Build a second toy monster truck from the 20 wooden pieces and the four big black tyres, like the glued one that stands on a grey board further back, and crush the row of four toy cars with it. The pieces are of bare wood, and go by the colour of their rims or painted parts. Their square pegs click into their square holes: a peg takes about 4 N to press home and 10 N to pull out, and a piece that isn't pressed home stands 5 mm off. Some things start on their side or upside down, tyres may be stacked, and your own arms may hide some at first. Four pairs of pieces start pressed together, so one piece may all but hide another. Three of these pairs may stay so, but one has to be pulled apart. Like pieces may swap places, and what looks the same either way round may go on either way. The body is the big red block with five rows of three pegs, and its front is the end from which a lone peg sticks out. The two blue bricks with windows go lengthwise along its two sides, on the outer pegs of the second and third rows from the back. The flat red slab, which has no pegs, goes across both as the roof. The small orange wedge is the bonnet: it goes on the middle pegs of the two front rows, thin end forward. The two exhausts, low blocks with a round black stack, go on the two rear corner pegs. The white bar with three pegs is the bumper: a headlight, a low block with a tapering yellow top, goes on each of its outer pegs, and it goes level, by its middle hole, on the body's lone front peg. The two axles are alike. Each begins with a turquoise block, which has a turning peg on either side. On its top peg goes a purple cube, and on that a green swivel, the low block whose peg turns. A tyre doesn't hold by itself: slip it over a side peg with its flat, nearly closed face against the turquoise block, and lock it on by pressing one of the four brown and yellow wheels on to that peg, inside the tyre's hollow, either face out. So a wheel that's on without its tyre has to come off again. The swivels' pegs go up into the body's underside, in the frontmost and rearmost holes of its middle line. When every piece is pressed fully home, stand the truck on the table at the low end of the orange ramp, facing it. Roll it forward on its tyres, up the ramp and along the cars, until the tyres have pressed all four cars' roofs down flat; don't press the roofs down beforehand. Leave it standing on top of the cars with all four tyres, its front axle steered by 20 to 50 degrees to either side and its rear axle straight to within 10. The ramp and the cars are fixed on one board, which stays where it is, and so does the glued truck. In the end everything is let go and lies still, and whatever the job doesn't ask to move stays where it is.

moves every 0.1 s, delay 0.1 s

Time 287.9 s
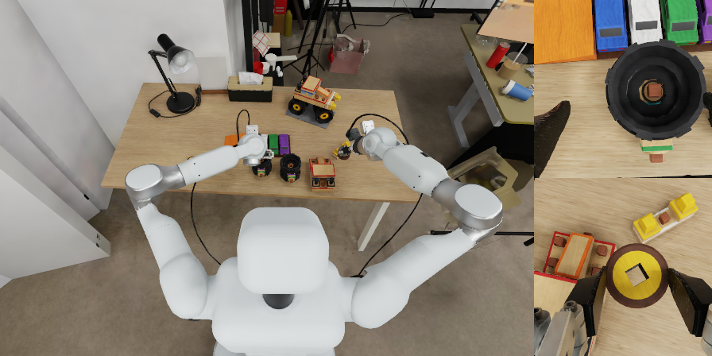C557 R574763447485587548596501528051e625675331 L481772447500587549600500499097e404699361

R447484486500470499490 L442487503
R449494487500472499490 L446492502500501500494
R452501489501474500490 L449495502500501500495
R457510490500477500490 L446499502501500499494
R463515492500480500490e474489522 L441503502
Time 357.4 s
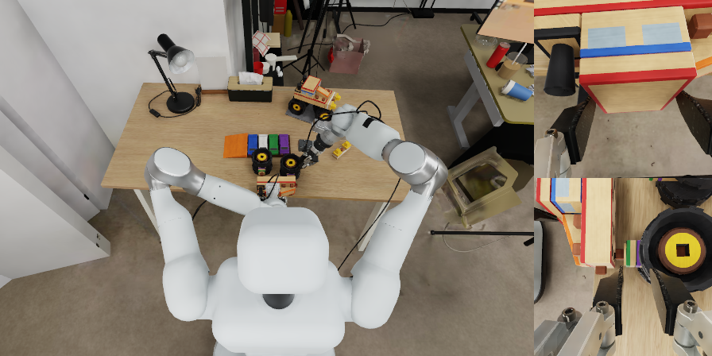C557 R527766430456590500499500600025e592661354 L501786404500580560600500500063e423681368

L500500505
L501500503
hold
hold
hold
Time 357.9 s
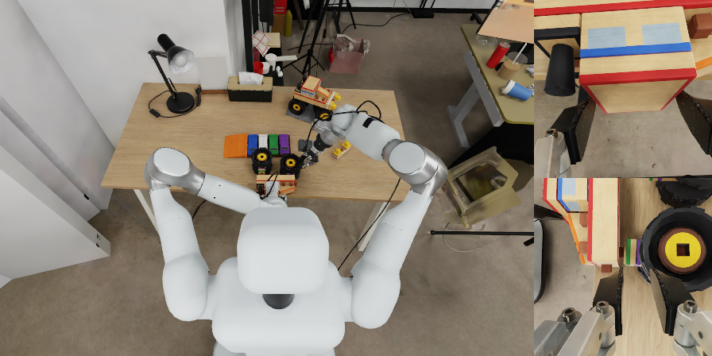C557 R527766430456590500499500600025e592662355 L501786406499580560600500500063e423681368

R497502505 L501500500500500501490
R495504509
R489507518500502500500
R485509525
R485511526500502500500
R486512526500503500500
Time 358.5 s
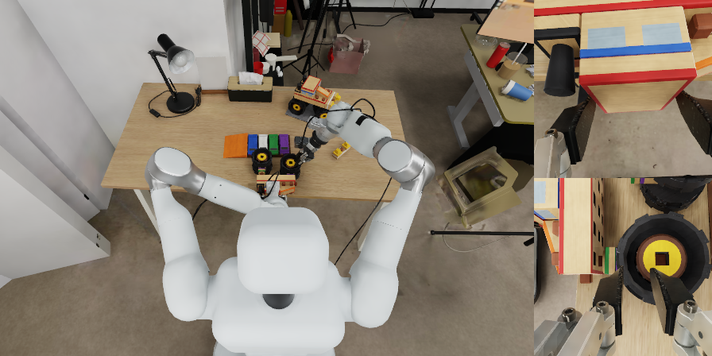C557 R523769437456590500501500600025e587666359 L501786406499580560600501500063e424681369

R491512517
R495513508e499517507
R498508503e504511503
R497502501
R498498501
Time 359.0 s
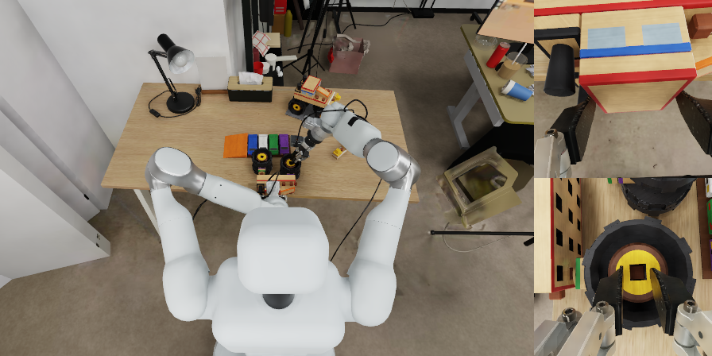C557 R520775442457590501502500600025e583673364 L501786406499580560600501500063e424681369

R499499501
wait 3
R500501500
R501503499
R501505498
R501507497499500499500
R501507497
R502508497
